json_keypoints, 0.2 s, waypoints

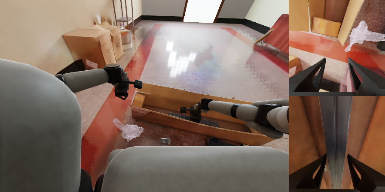R 483 -309 48, 0 0 -100, 97 -26 0, 58. L 503 178 301, 17 1 -98, -98 0 -17, 63. Base. Camera 63 60 732, 70 -1 -71, 0 -100 0
{"right": {"points": [482.6, -308.7, 168.2, 444.7, -298.7, 48.2, 520.4, -318.8, 48.1]}, "left": {"points": [482.2, 176.9, 419.5, 462.4, 177.9, 294.2, 543.7, 178.1, 308.5]}, "base": [0.0, 0.0, 0.000]}

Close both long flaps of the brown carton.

{"right": {"points": [480.9, -301.7, 185.4, 441.6, -290.1, 65.7, 518.8, -310.1, 65.0]}, "left": {"points": [472.7, 165.6, 418.7, 459.5, 165.8, 294.2, 529.4, 164.4, 307.2]}}
